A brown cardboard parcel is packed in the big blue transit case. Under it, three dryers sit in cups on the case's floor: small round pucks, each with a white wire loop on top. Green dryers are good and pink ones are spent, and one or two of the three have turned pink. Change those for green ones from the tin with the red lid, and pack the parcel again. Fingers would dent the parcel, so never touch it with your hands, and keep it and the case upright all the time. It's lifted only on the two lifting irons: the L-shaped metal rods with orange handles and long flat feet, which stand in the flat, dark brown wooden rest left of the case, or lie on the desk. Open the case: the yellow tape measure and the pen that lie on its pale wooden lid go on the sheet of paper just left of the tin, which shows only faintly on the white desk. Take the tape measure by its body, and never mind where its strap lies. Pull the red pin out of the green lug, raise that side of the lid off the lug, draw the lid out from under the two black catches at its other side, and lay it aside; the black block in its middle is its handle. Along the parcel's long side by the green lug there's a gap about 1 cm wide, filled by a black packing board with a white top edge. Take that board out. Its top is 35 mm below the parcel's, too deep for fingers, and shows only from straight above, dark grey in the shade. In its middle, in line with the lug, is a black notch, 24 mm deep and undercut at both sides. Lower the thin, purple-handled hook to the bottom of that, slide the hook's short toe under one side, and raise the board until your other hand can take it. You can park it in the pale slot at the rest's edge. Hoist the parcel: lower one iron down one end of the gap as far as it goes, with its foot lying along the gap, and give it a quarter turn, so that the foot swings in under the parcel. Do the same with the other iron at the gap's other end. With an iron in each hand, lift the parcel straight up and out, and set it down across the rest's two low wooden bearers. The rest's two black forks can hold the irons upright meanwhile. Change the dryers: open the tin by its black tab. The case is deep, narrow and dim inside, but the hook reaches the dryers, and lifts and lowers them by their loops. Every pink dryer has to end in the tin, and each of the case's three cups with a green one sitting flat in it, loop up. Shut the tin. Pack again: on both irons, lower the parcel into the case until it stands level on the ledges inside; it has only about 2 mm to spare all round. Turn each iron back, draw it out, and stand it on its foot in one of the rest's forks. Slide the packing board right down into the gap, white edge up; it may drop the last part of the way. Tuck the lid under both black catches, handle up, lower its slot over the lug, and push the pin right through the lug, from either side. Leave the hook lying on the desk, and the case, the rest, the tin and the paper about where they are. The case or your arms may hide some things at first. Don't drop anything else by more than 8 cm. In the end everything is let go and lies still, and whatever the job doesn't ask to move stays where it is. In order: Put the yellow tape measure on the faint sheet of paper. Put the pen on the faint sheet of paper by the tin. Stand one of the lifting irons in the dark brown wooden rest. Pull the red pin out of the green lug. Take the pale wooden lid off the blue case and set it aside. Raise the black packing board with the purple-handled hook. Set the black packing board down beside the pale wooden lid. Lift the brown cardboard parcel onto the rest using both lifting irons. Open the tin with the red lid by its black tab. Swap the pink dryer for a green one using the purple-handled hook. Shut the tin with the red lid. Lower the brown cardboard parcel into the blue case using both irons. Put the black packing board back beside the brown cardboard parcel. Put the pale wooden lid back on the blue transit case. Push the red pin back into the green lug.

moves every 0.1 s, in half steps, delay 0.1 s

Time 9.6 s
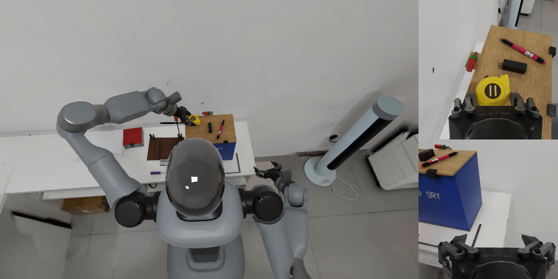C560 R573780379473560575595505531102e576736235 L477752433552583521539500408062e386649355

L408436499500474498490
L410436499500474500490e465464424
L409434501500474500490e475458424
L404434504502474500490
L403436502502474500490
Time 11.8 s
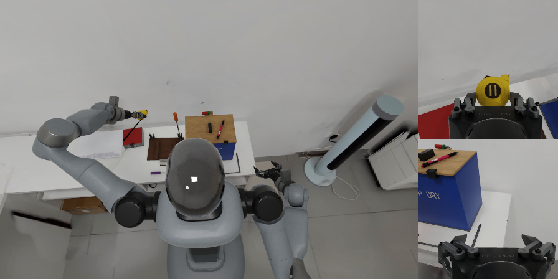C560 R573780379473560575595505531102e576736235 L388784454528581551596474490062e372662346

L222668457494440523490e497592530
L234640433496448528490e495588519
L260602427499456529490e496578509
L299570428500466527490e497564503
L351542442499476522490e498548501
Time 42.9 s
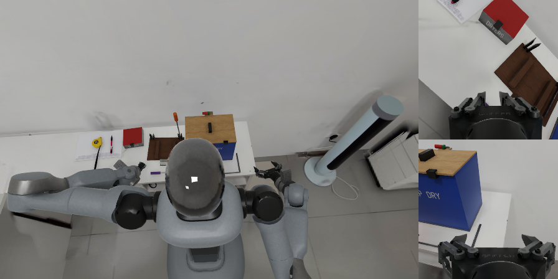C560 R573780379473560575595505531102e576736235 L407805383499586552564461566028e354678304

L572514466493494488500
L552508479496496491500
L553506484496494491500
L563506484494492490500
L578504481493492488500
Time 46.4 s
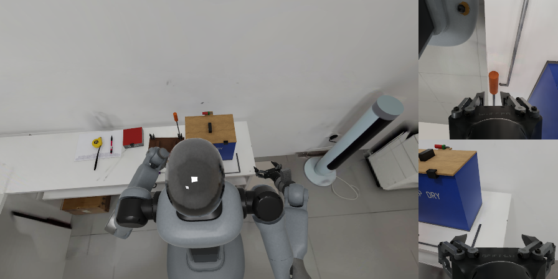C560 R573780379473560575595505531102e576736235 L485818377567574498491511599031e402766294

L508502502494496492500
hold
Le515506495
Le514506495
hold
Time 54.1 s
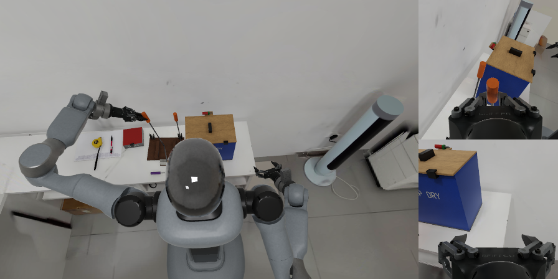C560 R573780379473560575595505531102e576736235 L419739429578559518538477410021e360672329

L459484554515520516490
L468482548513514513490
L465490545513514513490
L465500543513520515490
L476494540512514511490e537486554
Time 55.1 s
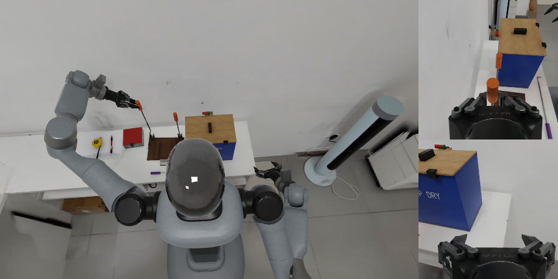C560 R573780379473560575595505531102e576736235 L409739444570570510516499401021e372668350

L498516501
L501512502e505492505
L502512500e507490506
L497514497
L496512499
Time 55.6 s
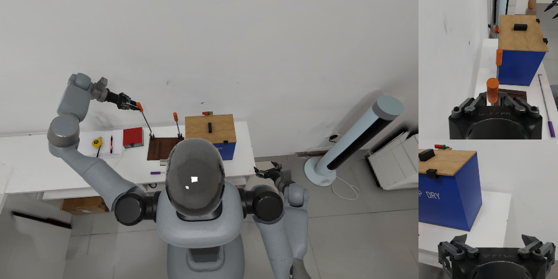C560 R573780379473560575595505531102e576736235 L408743444570570511515499401021e373668351

L500512500
L500512500
L500506500
hold
hold
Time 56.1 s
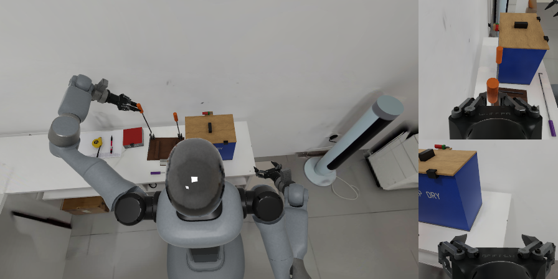C560 R573780379473560575595505531102e576736235 L409745444570570511516499401021e374669352

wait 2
L499516498500500502490
L501530496499502504490
L502542492
L501544496
L499546496
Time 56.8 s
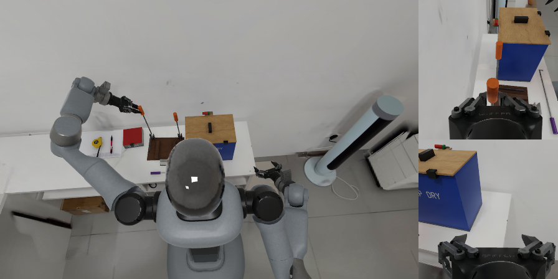C560 R573780379473560575595505531102e576736235 L409752444569571510514499401021e374671353

L500542500
L500526500
L500520500
L500520502e508500510
L500520500e508498510
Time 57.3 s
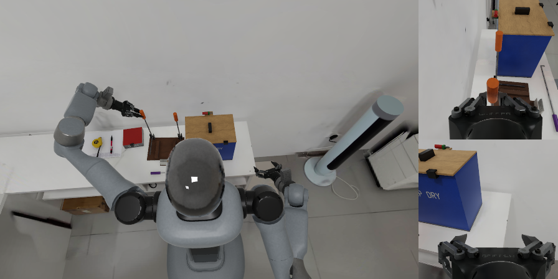C560 R573780379473560575595505531102e576736235 L409760444570571510515499401021e375674354

L498516500
L498514501
L498514501
L500510502
L500510502
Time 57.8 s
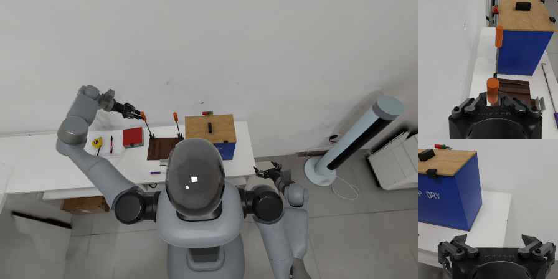C560 R573780379473560575595505531102e576736235 L409763443569571509515499401021e376675356

L500510502
L500510502
L500504502
hold
hold
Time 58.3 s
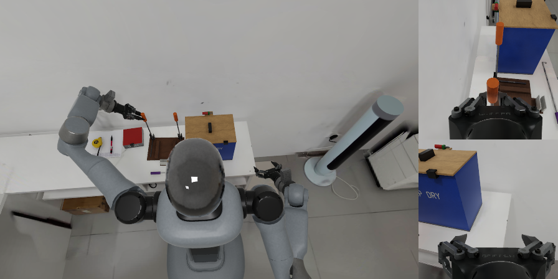C560 R573780379473560575595505531102e576736235 L409765444569571509515499401021e376676357

hold
L500500502500500500523
L500500500500500500523
L500500500500500500520
L500500498500500500507
L500500500
hold
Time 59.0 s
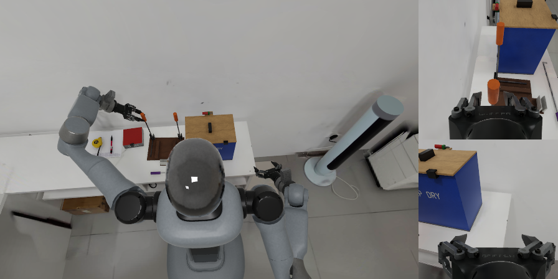C560 R573780379473560575595505531102e576736235 L409765444569571510515499401043e376675356

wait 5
L486484497
L474468496
L466458498
L467458498
L482466500
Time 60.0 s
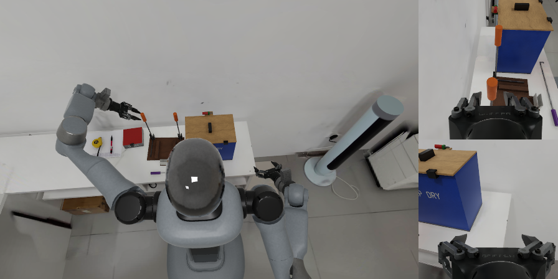C560 R573780379473560575595505531102e576736235 L403758442569572509514499401043e375673355

L495474503
L540460503
L577442504500502498500
L602432503501506496494
L602438502499506498494e520442501
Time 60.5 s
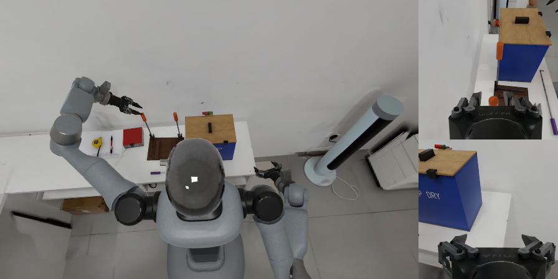C560 R573780379473560575595505531102e576736235 L414746444570571510515500401042e375666353

L584450501500504500494e522450503
L560466500
L528488496
L511498496
hold
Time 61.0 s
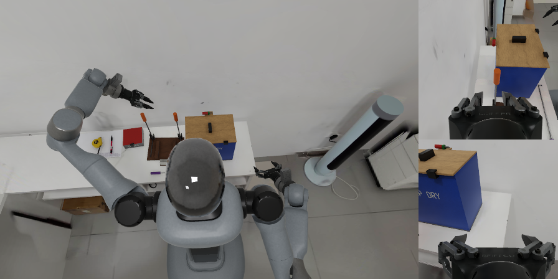C560 R573780379473560575595505531102e576736235 L427738445570571509513500401037e379659354

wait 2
L526508510e509506512
L600528530500502498500e530516540
L696550542501508496500e556530569
L762568529499510496500e575544583
L775572503499510494500e580554578
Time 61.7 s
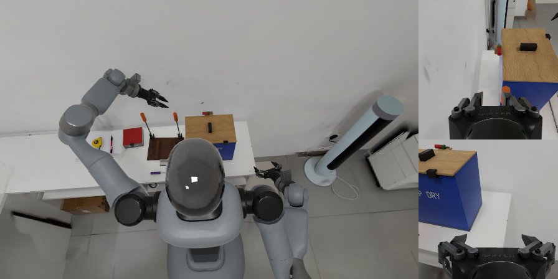C560 R573780379473560575595505531102e576736235 L460747453571570509512501401037e386663362

L739562480498510491500e570554562
L656540475497506493500e547540538
L562514488e517516514
L511500498
hold
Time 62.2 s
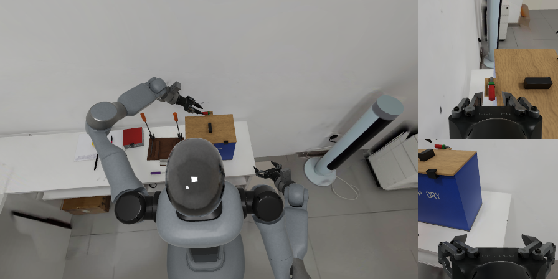C560 R573780379473560575595505531102e576736235 L494757450574567505507499400037e398672373

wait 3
L506508501
L510516502
L512520501
L508512500
L506510501
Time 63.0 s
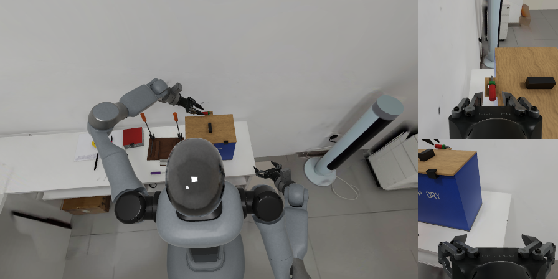C560 R573780379473560575595505531102e576736235 L495759450574567505508499400037e399673374

L508510502
L510512500
L508510500
L508508500
L508508502
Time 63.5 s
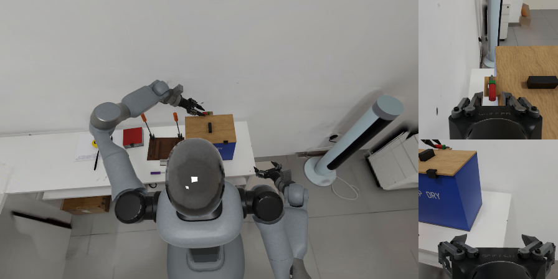C560 R573780379473560575595505531102e576736235 L497762450574567505508499400037e400674375

L506506501500502500463
L504502501500502500463
L502498500500500500474
L502500499500500500487
L502500499500500500487
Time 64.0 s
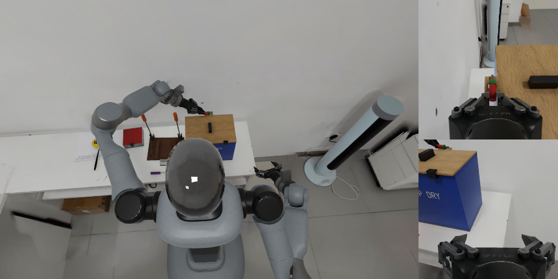C560 R573780379473560575595505531102e576736235 L497763451574568505507499400013e401675375

L502500499500502500487
hold
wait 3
R499486504500488500500 L488500497
R496472507500476498500 L476500496
R503460515501468494500 L460500497
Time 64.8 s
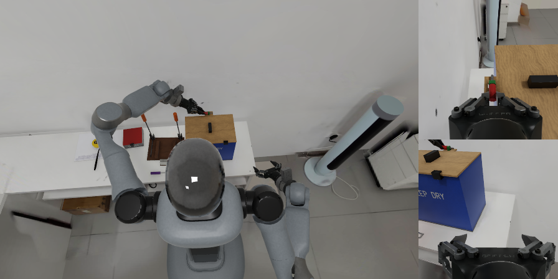C560 R572777379466560573592505539102e583734238 L495763450574567504506499400013e399674374

R500454516499464496500e619458545 L453500497
R500452518499464494500e625446554 L446484495500498500490
R499458514500462492500 L438466492
R496456518497462493496 L445466487500496500490
R497456522497462493500 L458476480500494502490
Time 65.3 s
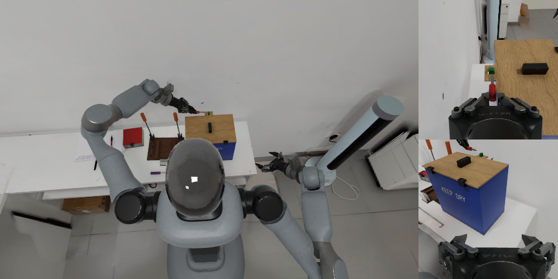C560 R570766382446562557574503568102e609724252 L482757449574567506508500400013e391672368

R492456525498462491494e593438586 L457484463497492503490
R490458524496464489500e588428591 L453482456498490501490
R487470520495470488494 L448488449498490501490
R487476520496476491500 L450496443498492501490
R485478519496478493500 L452496443498492501490
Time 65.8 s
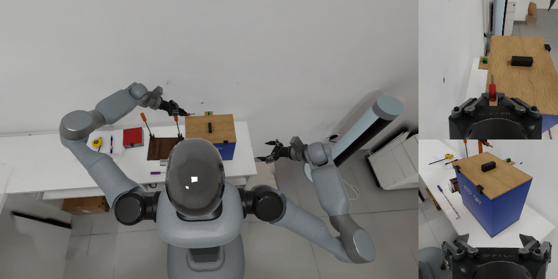C560 R567756387437568537551501586093e627711272 L470754439572569511517498401013e379667357

R490484514497486495500 L468498460498494501490
R486486517497486493500e526452553 L468504462498494501490
R477486519496482493500e531440571 L455512456497492503490
R474484525496478489500 L441516453497488503490
R484490517496486493500 L465508465500492502490
